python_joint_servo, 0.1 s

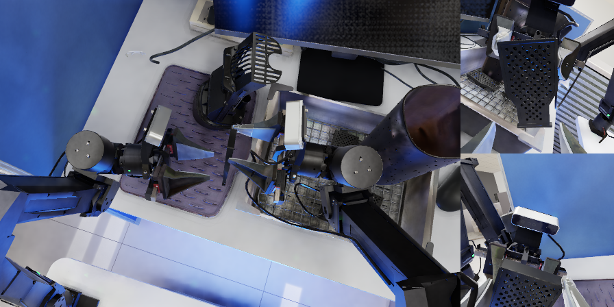R joints 27 118 65 73 -71 28, 346 44 211, -13 98 12, 97 15 -20, 57. L joints -8 103 29 85 69 -37, 310 96 163, 21 -98 5, -86 -17 49, 54. Camera 165 -1 771, 28 9 -96, 29 -96 -1
right.servo_j([0.467, 2.060, 1.134, 1.281, -1.232, 0.492])
right.gripper.move(0.057)
left.servo_j([-0.142, 1.800, 0.506, 1.481, 1.205, -0.650])
left.gripper.move(0.054)

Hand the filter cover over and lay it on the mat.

right.servo_j([0.464, 2.060, 1.136, 1.286, -1.235, 0.495])
right.gripper.move(0.036)
left.servo_j([-0.191, 1.808, 0.505, 1.493, 1.139, -0.674])
left.gripper.move(0.055)
